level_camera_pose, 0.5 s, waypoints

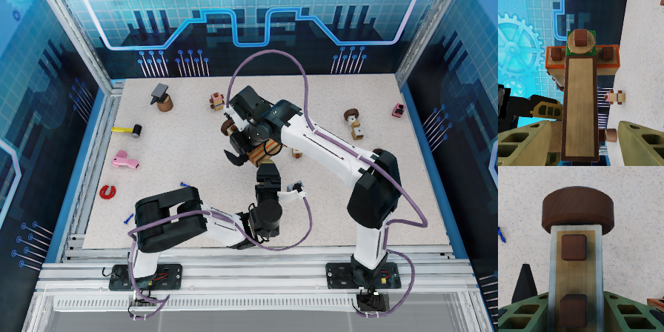R -30 737 503, -33 86 38, 77 1 64, 32. L 39 767 430, 3 0 100, 5 100 0, 49. Camera 933, -2 87 49, 100 2 0
R493684376467586538577501564032 L510692358503500600505600500049

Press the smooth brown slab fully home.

R489683376463585539575503566018 L509690358502499600507600500050
